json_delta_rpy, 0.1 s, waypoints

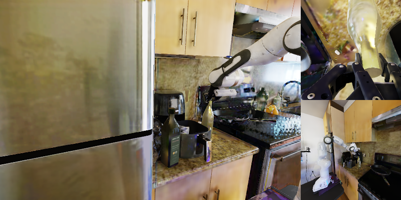R 643 -126 255, 43 -9 -90, 20 98 0, 32. Camera -168 653 507, 90 -37 -22, -38 -93 1

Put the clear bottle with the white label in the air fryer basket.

{"arm": {"position": {"x": -1.2, "y": 0.9, "z": 18.8}, "rotation": {"roll": 0.2, "pitch": 0.1, "yaw": 0.6}, "grip": 0.00}}
